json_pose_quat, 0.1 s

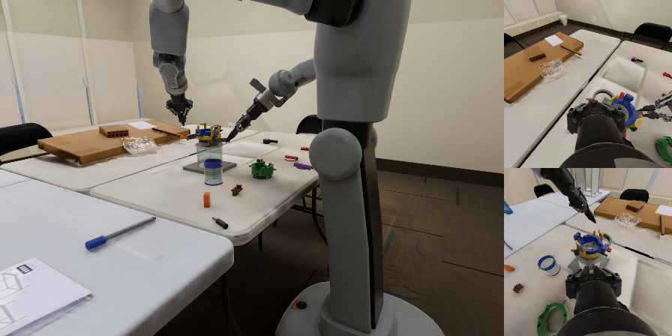R 456 -33 115, 59 38 -71, 54 -84 0, 12. L 609 38 172, 35 -52 -78, -83 -56 1, 0. Camera -246 975 371, 49 -82 -29, -86 -51 0
{"right": {"position": [0.456, -0.033, 0.115], "rotation": [0.106, -0.888, -0.262, -0.364], "gripper": 0.012}, "left": {"position": [0.609, 0.038, 0.172], "rotation": [0.159, 0.835, -0.440, 0.291], "gripper": 0.000}}

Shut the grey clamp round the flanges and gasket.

{"right": {"gripper": 0.000}, "left": {"position": [0.618, 0.038, 0.166], "rotation": [0.158, 0.831, -0.444, 0.296]}}
